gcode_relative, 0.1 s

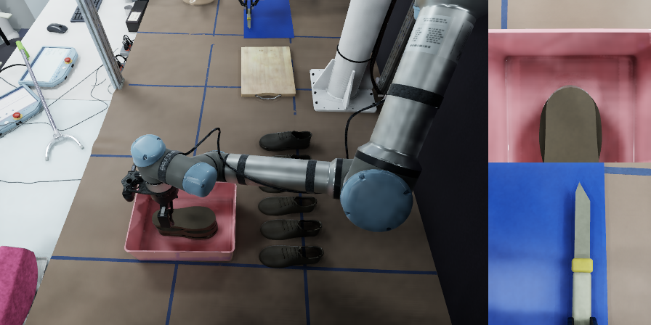R 420 -583 25, -1 22 -97, 100 4 -1, 17. L 616 681 133, 0 0 -100, 2 -100 0, 88. Camera 382 1123 1031, 2 -57 -82, -100 -3 -1

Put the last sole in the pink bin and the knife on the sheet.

T1 G91 G1 X-0.1 Y0.0 Z0.7 A0.0 B0.0 C0.0 S40.3
